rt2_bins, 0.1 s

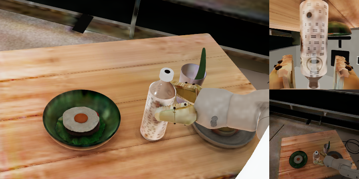R 455 -49 132, 53 81 -25, -84 55 0, 96. Camera -110 220 704, 71 -24 -67, -20 -97 13

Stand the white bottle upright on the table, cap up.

0 126 124 131 128 128 128 108
